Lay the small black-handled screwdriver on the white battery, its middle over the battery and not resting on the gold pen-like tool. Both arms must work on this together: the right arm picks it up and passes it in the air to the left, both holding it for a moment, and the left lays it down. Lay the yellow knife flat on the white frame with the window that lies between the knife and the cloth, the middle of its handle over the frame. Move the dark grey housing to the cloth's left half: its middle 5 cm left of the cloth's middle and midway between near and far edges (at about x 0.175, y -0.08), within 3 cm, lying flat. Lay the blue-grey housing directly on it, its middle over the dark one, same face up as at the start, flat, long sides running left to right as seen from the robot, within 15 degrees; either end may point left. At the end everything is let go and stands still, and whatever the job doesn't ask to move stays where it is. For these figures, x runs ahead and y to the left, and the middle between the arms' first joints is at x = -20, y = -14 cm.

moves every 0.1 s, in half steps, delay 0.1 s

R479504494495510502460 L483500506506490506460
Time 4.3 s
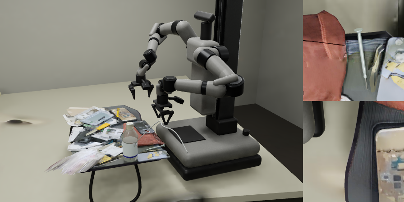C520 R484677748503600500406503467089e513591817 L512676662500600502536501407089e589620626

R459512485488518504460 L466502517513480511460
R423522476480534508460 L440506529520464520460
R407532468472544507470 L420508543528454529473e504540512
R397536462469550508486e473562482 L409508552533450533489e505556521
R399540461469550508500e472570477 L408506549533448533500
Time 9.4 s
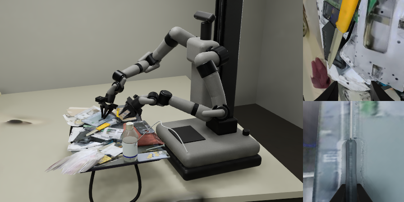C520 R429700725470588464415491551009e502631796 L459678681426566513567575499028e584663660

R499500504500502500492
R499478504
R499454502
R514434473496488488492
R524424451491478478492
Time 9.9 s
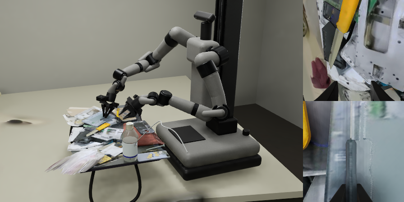C520 R432697724473589463414495550009e501629796 L459678681426566513567575499028e584663660

R543438422486466467492
R556466412485462458492
R559476402483460458492
R553470400482462462492
R544466409484466469492
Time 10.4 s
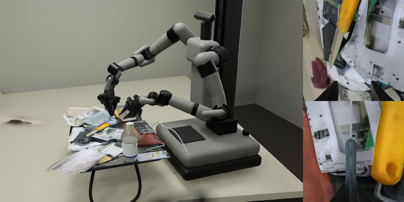C520 R447688703522584450408535519009e494619785 L459678681426566513567575499028e584663660

R539470423487470472492
R530480447490478479492
R520484463494486487492
R507490481498492495492
R501492492
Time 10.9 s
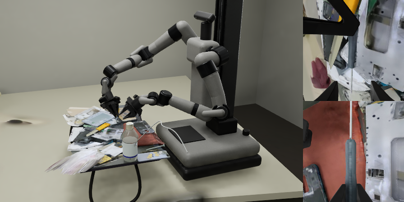C520 R454684692543575450414550502009e491617773 L459678681426566513567575499028e584663660

R498492499
R498492499
R498494499
R498494499
R498494499
hold
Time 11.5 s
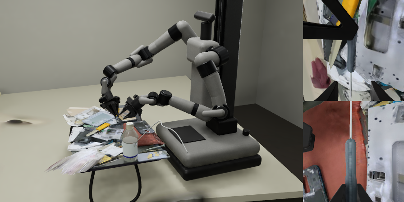C520 R454684691543575450414550501009e491616772 L459678681426566513567575499028e584663660

hold
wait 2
L487508506502498501500
L476514513504496501500
L472518513504496501500
L469508508502496505500
